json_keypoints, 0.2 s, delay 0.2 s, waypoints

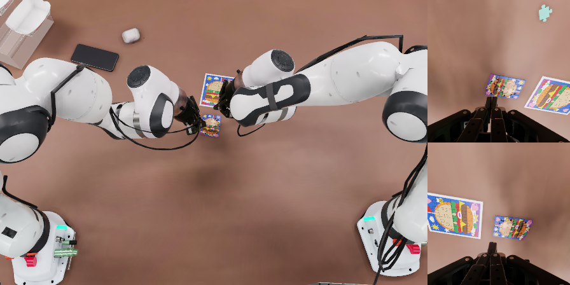R 382 -16 81, 6 43 -90, -100 -1 -7, 0. L 329 37 73, 0 -42 -91, 100 3 -1, 0. Camera -187 17 1302, 34 -1 -94, -3 -100 0
{"right": {"points": [375.1, -68.1, 188.9, 392.2, -16.2, 81.5, 372.1, -16.3, 80.1]}, "left": {"points": [328.8, 86.8, 182.5, 339.2, 37.1, 73.3, 319.2, 36.5, 73.5]}}

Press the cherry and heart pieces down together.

{"right": {"points": [367.2, -69.9, 165.7, 389.3, -19.1, 58.7, 369.0, -18.8, 56.6]}, "left": {"points": [330.0, 84.9, 162.6, 340.2, 34.4, 53.8, 320.0, 33.8, 54.0]}}
